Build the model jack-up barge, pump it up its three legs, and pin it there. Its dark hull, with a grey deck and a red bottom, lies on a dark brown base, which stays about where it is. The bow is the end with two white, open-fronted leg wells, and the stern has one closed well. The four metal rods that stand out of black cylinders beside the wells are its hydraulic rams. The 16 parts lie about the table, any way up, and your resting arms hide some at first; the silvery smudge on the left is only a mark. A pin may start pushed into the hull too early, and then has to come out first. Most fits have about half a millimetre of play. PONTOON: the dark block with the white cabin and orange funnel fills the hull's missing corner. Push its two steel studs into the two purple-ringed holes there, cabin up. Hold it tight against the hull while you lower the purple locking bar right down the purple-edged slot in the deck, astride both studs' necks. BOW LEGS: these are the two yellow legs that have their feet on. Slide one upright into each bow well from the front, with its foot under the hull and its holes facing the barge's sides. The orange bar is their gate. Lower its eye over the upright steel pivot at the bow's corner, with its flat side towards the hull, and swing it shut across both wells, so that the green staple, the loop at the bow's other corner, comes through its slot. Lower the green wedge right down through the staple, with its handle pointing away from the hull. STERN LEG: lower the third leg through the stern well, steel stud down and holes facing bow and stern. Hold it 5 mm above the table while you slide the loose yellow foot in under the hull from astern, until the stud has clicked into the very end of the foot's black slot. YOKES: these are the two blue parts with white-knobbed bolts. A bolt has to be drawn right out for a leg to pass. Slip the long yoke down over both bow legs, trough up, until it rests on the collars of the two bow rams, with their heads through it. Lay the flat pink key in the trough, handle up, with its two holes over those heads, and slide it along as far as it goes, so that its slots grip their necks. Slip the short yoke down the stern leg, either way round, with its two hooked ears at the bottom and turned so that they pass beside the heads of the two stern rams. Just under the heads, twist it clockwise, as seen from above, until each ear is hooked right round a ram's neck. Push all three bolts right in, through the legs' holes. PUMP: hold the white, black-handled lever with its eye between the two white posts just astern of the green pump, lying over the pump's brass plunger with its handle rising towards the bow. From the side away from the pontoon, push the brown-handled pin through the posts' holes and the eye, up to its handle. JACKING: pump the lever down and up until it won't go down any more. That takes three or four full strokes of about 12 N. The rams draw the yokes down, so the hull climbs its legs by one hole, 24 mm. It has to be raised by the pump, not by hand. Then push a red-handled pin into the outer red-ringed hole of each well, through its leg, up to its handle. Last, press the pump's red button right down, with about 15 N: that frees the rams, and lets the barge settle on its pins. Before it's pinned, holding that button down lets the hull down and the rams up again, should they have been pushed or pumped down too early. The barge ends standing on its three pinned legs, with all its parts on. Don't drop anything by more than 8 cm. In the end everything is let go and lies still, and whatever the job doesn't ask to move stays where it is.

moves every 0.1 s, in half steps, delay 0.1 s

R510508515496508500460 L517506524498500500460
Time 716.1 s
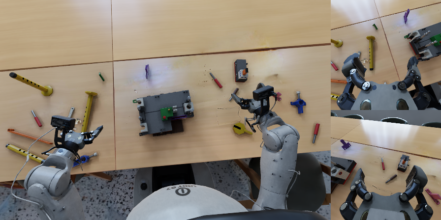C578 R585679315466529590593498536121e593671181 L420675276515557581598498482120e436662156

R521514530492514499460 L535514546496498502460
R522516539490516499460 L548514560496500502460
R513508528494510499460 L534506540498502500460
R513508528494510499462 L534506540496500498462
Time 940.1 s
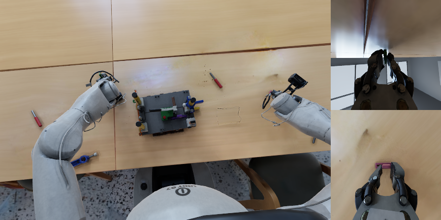C578 R650719318542578546575499433023e631607239 L412720342465575556415501447009e424617249

L500500500
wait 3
L505468491496504500493
L510434481494508499493
L512434483490520501493
L516458482486532502493
L515474475484534502493
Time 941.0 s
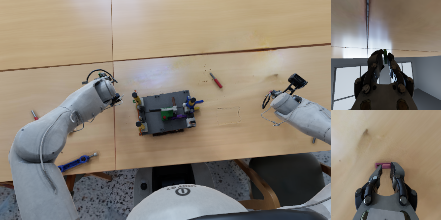C578 R650719318542578546575499433023e631607239 L414712339471578555410497457009e418607249

L513474475484534502493
L515474475482534502493
L515476475482534502493
L515476477484534502493
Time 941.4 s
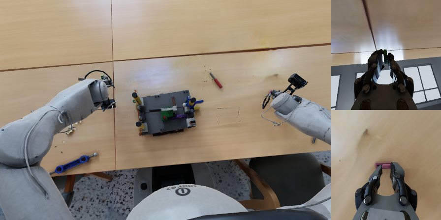C578 R650719318542578546575499433023e631607239 L418708333484585550402492482009e416597248

L515478475483532504493
L515478477483534506493
L518480480485536508493e500472496
L520482480487534511493e502476498
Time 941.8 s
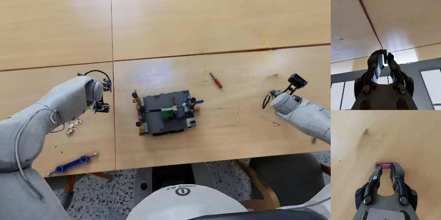C578 R650719318542578546575499433023e631607239 L422704328492591541401488508009e416589247

L523484478487534509493
L523484478487536509493
L525484479487534509493
L524484481485534508493
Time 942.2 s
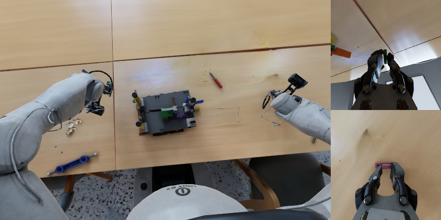C578 R650719318542578546575499433023e631607239 L426702323496594533407484534009e417585247

L524484481485536508493
L522486482487536511493
L524486481487534511493
L528488481487536507493
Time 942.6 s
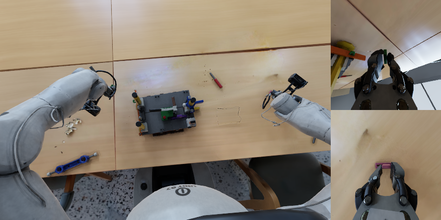C578 R650719318542578546575499433023e631607239 L431699319497597524421483558009e421581248

L528488481488538503493
L528488481490536503493e537476508
L530488483490536503493e547474511
L528488483487538505493
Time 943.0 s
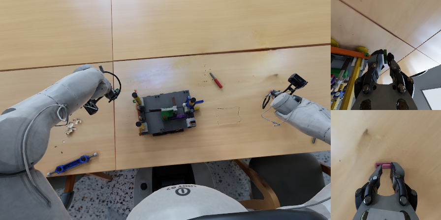C578 R650719318542578546575499433023e631607239 L438698314500599515440488579009e426577249

L526490483489538505493
L532490485490536503493
L534492484488536503493e555486510
L533498490492528499493e561490511
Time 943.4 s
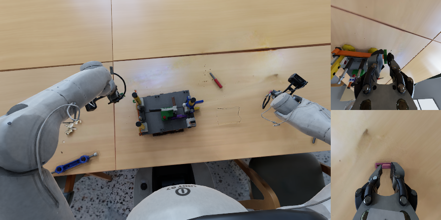C578 R650719318542578546575499433023e631607239 L444696310500600506463495593009e433575251

L523502494498518502493
L515506494498512502493
L519506494498510500493
L519506494498508498493e546498505
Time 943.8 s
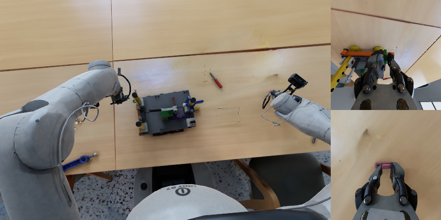C578 R650719318542578546575499433023e631607239 L448697308500600503476497597009e441574252

L519504494498506498493e554496506
L506500497498506502493
L508502497498506502493
L512504499498506500493e536502502
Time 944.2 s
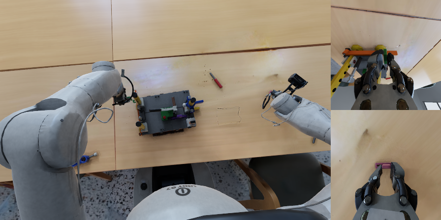C578 R650719318542578546575499433023e631607239 L451698307501600501480499598009e447574253

L512504497e542502503
hold
hold
hold
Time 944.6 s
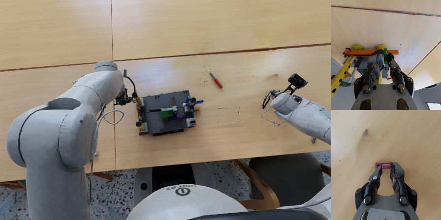C578 R650719318542578546575499433023e631607239 L452698307501600501482500598009e452574253

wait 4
L502504500500502500493
L506506501
L506510501502504502493
L506512503e532510502
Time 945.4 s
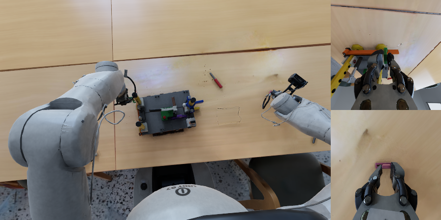C578 R650719318542578546575499433023e631607239 L453699307501600501483499599009e453575253

L506512501e534512502
L498510500
L496508500
L500510500
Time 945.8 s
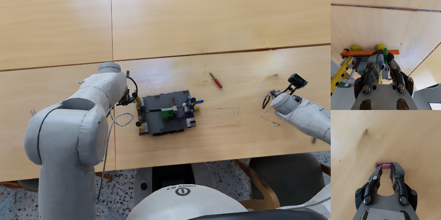C578 R650719318542578546575499433023e631607239 L454700307500600501484499599009e457576254

L500506500
Le512504501
Le512504499
hold
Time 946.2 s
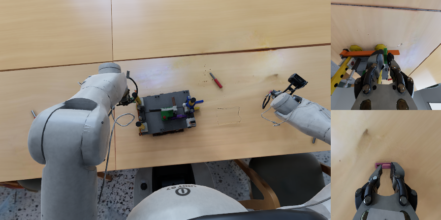C578 R650719318542578546575499433023e631607239 L454701307501600501484499599009e458577254

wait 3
L500504498
L500506498
L500508500
L500508502
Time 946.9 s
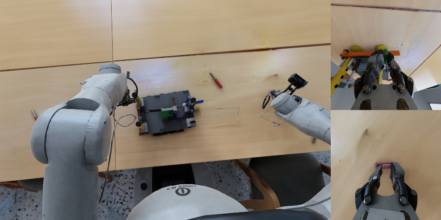C578 R650719318542578546575499433023e631607239 L454702307500600501484499599009e459577254

L500508500500498500493
L500508498
L498512500
L498514500
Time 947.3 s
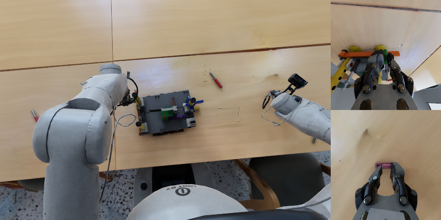C578 R650719318542578546575499433023e631607239 L454703307501600501483499599009e459578254

L498512498e512514503
L498512498e512512501
L498514500
L498514500
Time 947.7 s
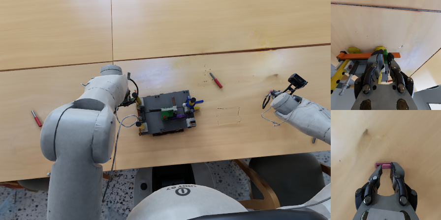C578 R650719318542578546575499433023e631607239 L454705307500600501483499599009e460580255

L500512500
L500512500
L500512498
L498512498
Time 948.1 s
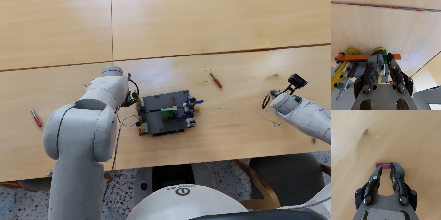C578 R650719318542578546575499433023e631607239 L455708307501600501483499599009e460582255

L498510500
L498510500
L498510500
L498508498
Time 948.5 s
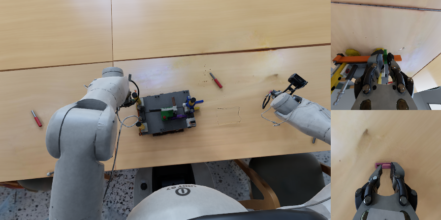C578 R650719318542578546575499433023e631607239 L455709307501600501483499599009e460584256

L496506496498500500493
L496504496
L496504496e510504499
L496504496e510504499
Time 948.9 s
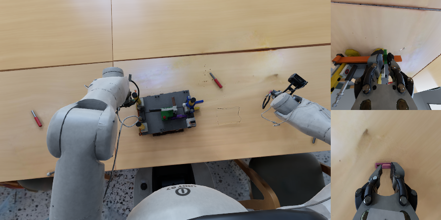C578 R650719318542578546575499433023e631607239 L455710307501600501483499599009e460584256

L496504496
L496504496
L496502496
L496502496
L496504496
L496504496
L496504496
L496504496
L496504496
L500500500
hold
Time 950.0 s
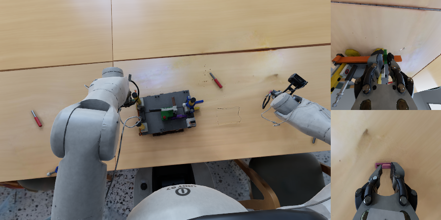C578 R650719318542578546575499433023e631607239 L455710307501600501483499599009e461585256

hold
hold
hold
L500500500500500500517
L500500500500500500517
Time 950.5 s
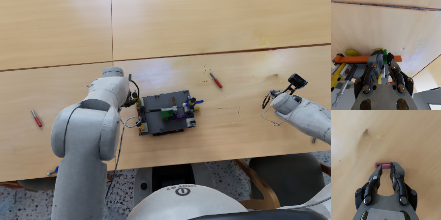C578 R650719318542578546575499433023e631607239 L455710307501600500483500599010e461585256

L500500500500500500514
hold
hold
hold
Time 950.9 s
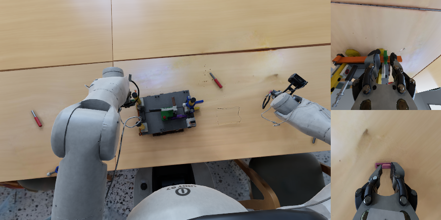C578 R650719318542578546575499433023e631607239 L455710307501600500483500599024e461585256

hold
L474486495
L449472490
L450474496
L461478492502482500532
L464478484502468500532
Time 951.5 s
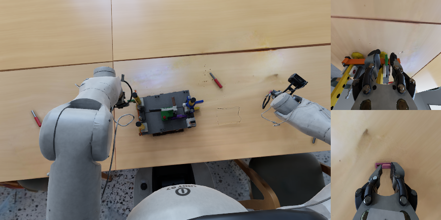C578 R650719318542578546575499433023e631607239 L448706305501600500481500598030e458581255

L452476477500462502521
L454476477500460500505
L455480475500460502500
L455480473502460502500
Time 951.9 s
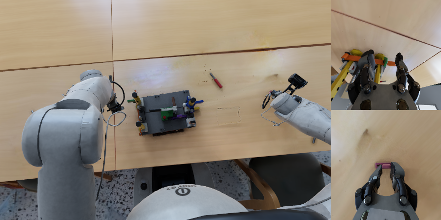C578 R650719318542578546575499433023e631607239 L439703300501600500455501589056e455576254

L459484471502460502500
L459486471500460500500
L463490470500460500500
L461492470500460500500
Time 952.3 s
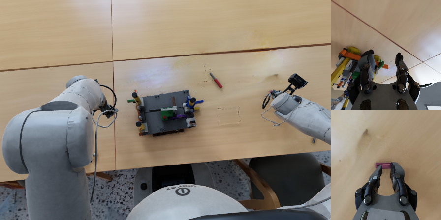C578 R650719318542578546575499433023e631607239 L431700294500600500432500573056e452571252

L463492468500460500500e467480490
L461492468500460502500e463480488
L467494468500460500500
L469494468502460498500
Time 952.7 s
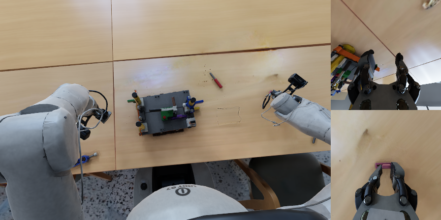C578 R650719318542578546575499433023e631607239 L424699288500600500414500550056e447568250

L465494468502460500500
L464494466500460500500
L464494466500460500500
L462494466500460500500
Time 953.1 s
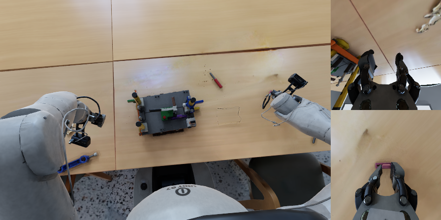C578 R650719318542578546575499433023e631607239 L417698281500600500403500523056e442565248

L464494466500460500500
L463494468500460500500
L466494466500460500500
L466494466500460502500
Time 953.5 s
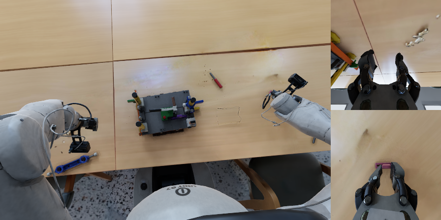C578 R650719318542578546575499433023e631607239 L410697274501600500400501495056e436563246

L468496464500460502500e460488479
L470498464500460500500e456488477
L474498463500460498500
L472498463500460500500
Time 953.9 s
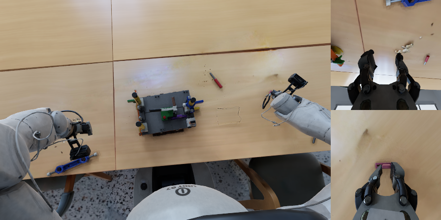C578 R650719318542578546575499433023e631607239 L404697266500600500406500467056e429561242

L472500463500460500500
L474500463500460500500
L472500461500460500500
L472500461500460500500
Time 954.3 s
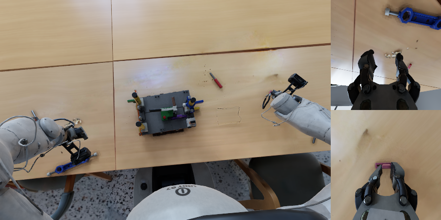C578 R650719318542578546575499433023e631607239 L399697259500600500419500441056e424559239

L472502461500458500500
L474502463500460500500
L474502461500460500500
L474500461500460500500
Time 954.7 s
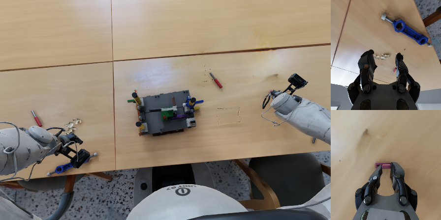C578 R650719318542578546575499433023e631607239 L394697251501600500440500420056e418559235

L474500461500460500500
L472500461500460502500
L472502461500460502500
L474502461500460500500e466498466
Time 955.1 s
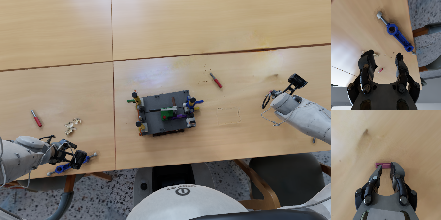C578 R650719318542578546575499433023e631607239 L389697243500600500465500406056e413558231

L476506463500460500500e465502468
L478508465500458500500
L480520464500462496500
L482528466501468494500
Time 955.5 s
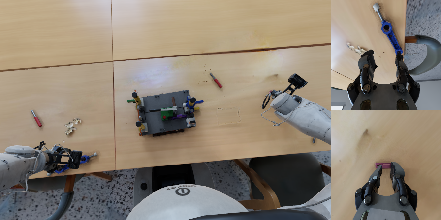C578 R650719318542578546575499433023e631607239 L384699235501600500493500400056e407559225

L485526472498476496500
L490524479498482496500
L494522483500484496500
L496520485500486496500
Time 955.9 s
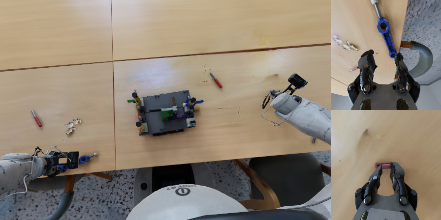C578 R650719318542578546575499433023e631607239 L382704230504600501509501400056e402563223

L495516489498490498500
L495514491498492498500
L499512494500494498500
L499512492500494498500
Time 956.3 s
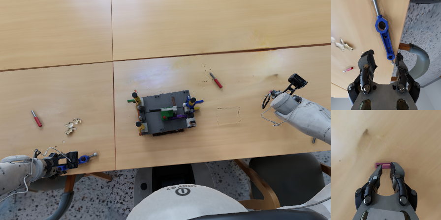C578 R650719318542578546575499433023e631607239 L381707228506600501516500401056e399566222

L499512494500492498500
L497512494500492498500
L498506496
hold
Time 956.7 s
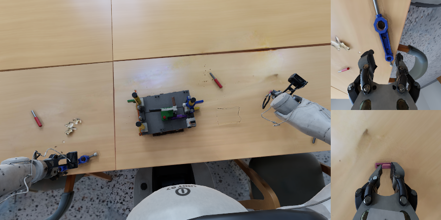C578 R650719318542578546575499433023e631607239 L381709227507600502520500402056e397568221

hold
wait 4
L504526498500486500500
L506546499500476500500
L507544495500480500500
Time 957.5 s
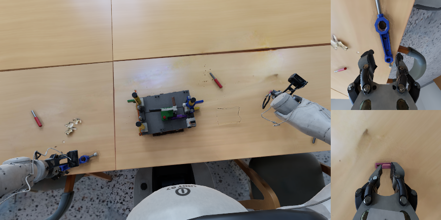C578 R650719318542578546575499433023e631607239 L382712227507600502527500404056e396570220

L504536498500486500500
L504532498500488500500
L502528498500490500500
L502522498500492500500
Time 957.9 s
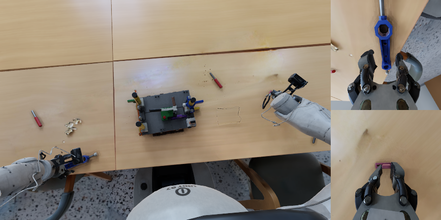C578 R650719318542578546575499433023e631607239 L383719227507600503538500407056e392577218

L500512500
L500510498
L500512500
L500514498
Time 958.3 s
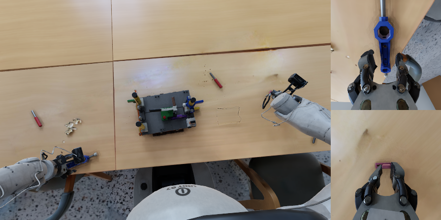C578 R650719318542578546575499433023e631607239 L383722227507600503540500408056e391579218

L498514500
L498514500
L498512500
L498508500500502502460
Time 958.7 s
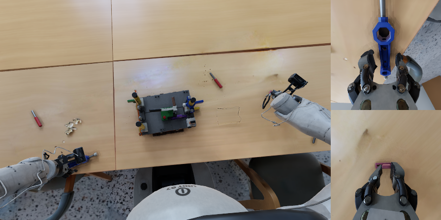C578 R650719318542578546575499433023e631607239 L383724227507600503540500408056e390582218

L498504500500502502460
L500500500500502500460
L498500500500500500473
L498500500502500500473
